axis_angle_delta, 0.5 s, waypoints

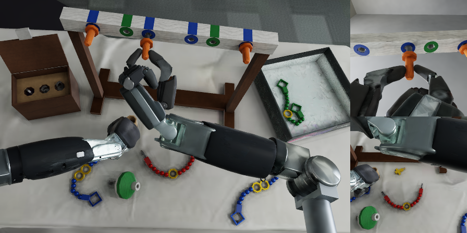R 471 24 336, 94 -3 35, 3 100 1, 12, tips 9 21 126, 9 67 142, -2 35 87, -18 32 83, -36 29 82. L 403 101 10, 22 23 -95, 75 -66 1, 7, tips -8 18 126, -4 58 142, 4 34 85, 21 31 80, 37 31 78. Camera 154 1 757, 40 -7 -91, -1 -100 7

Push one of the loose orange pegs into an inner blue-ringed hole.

right position: -0.2 0.0 0.0; gripper: 0.0; thumb: 0.0 -0.1 0.0; little: 0.0 0.0 0.0
left position: 0.0 -0.1 0.0; gripper: 1.4; thumb: 0.0 -0.1 0.0; index: 0.0 0.0 0.0; middle: 0.0 0.0 0.0
